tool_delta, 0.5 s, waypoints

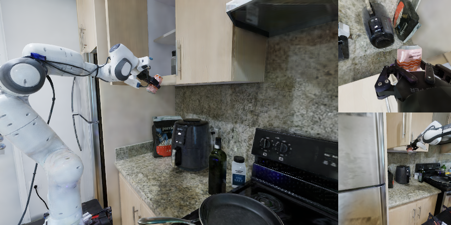R -87 -28 1081, 51 54 67, -65 -27 71, 73. Camera 552, 0 13 99, 100 2 0

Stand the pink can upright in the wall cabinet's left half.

R344657514463475448460
